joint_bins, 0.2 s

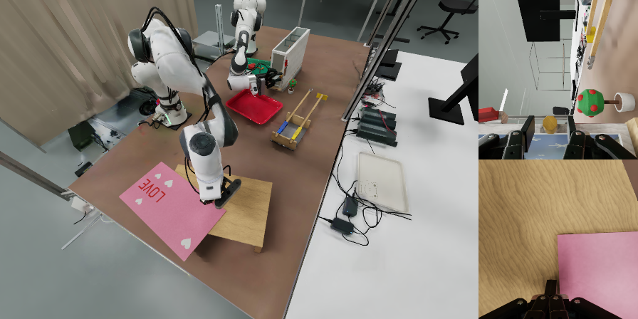R joints -23 39 -15 -85 9 122 -29, 589 -925 138, -2 -2 -100, -16 -99 2, 0. L joints -66 75 -10 -52 85 68 -39, 491 23 149, 73 68 -1, -1 0 -100, 42. Camera 846 -1158 864, -30 51 -81, 87 48 -2

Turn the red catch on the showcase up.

128 128 127 128 129 128 127 1 128 128 128 128 128 128 128 123
